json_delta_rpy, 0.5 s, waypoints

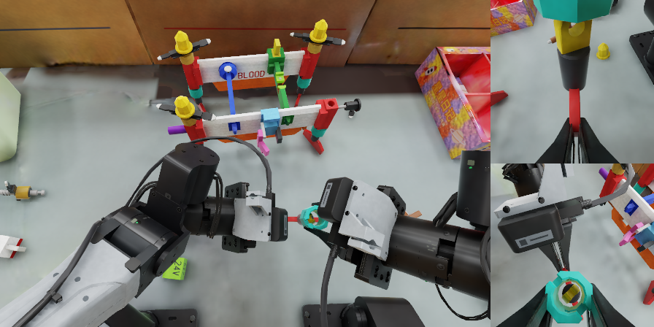R 151 -95 223, 41 65 -64, 90 -39 18, 30. L 173 -52 135, 4 -88 -47, -98 6 -19, 7. Camera 80 6 553, 43 -1 -90, -3 -100 0

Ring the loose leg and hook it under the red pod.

{"right": {"position": {"x": 2.6, "y": -1.2, "z": -4.9}, "rotation": {"roll": -0.2, "pitch": 0.2, "yaw": -0.1}, "grip": 0.00}, "left": {"position": {"x": -0.3, "y": -0.1, "z": 0.2}, "rotation": {"roll": -0.1, "pitch": 0.0, "yaw": -0.1}, "grip": 0.00}}
